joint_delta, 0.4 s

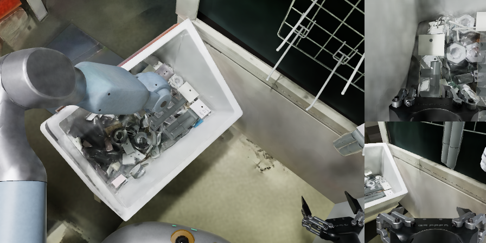R joints -110 77 71 136 18 -33 -39, 303 -316 576, 78 25 -57, 29 -96 -2, 104. L joints 144 76 -61 -79 -133 29 -38, 539 221 368, 27 32 -91, -49 -76 -41, 44. Camera 164 -2 1520, 26 5 -96, 18 -98 0

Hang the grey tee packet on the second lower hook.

L403458481316517419446456
